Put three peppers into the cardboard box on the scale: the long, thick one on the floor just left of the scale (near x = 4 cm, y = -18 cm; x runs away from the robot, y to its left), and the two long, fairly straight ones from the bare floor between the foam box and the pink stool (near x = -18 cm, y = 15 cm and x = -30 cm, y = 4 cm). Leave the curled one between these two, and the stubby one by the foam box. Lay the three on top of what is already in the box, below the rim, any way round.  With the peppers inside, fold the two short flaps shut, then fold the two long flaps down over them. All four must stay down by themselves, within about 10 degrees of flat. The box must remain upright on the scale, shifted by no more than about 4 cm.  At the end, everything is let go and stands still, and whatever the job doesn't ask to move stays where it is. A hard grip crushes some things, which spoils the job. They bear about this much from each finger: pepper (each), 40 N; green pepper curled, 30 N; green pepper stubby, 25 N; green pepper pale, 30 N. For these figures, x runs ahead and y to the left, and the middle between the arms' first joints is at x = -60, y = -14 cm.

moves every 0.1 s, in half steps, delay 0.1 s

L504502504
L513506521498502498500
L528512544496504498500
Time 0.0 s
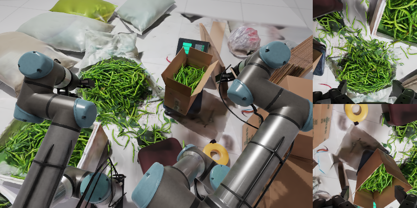C555 R579652385498588548400501494088 L414654379498588547400501494088

L546522575492506496500
L566532606490510493500
L585550635486512491500
L605570660483514489500
L622594681481516489500
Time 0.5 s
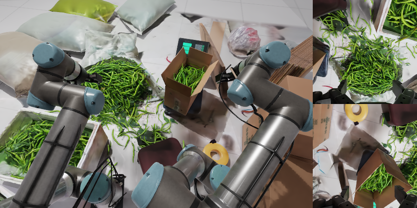C555 R579652385498588548400501494088 L421658391502590543400503498088

L639622698479516487500
L612602654483514489500
L621628661483514489500
L631656665481514489500
L607630630484512491500
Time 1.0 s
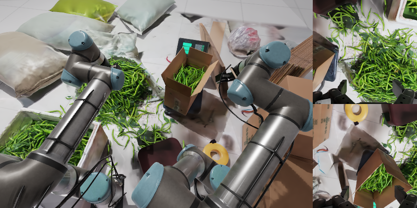C555 R579652385498588548400501494088 L439674417510594534401509505088

L622664641481514489500
L634696644479514487500
L608664614483512489500
L622700617481512489500
L628734611479514487500
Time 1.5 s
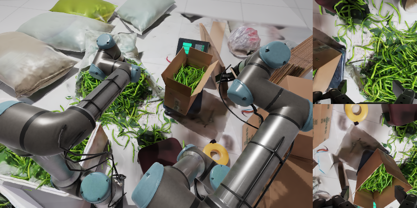C555 R579652385498588548400501494088 L457699438518596523402516510088

L603692586483510489500
L612726580481512489500
L614750568481512489500
L591704551484510491500
L594730541483510489500
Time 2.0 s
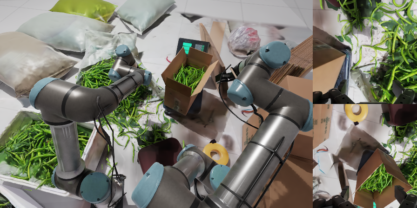C555 R579652385498588548400501494088 L474731452524596512404523514088

L593744529483510489500
L571696520484508491500
L572710510484508491500
L566710500484508491500
L565714490484508491500
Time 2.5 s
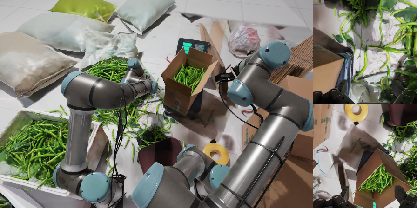C555 R579652385498588548400501494088 L486764456530596503406529516088

L557704483486508491500
L547674481488506493500
L535632482490504495500
L523586487494504498500
L512550493
